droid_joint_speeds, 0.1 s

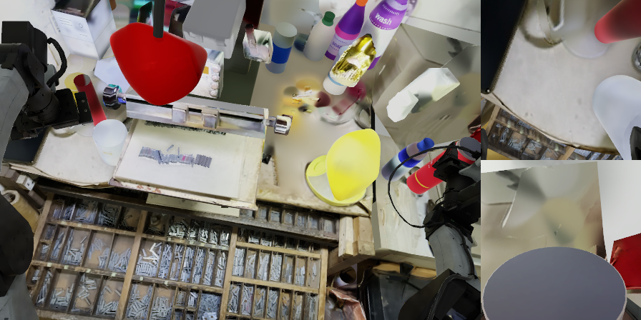R joints -22 169 137 33 -12 1, 717 -481 107, 98 -18 2, -18 -98 -1, 64. L joints 26 125 118 -67 -3 -12, 435 448 134, 21 16 -97, 61 -79 0, 97. Camera 143 50 732, 50 2 -87, 26 -96 13

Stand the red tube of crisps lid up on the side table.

[-0.01, 0.01, -0.08, 0.08, -0.02, -0.01, 0.41, 0.00, 0.01, 0.00, 0.01, 0.00, -0.01, 0.01]
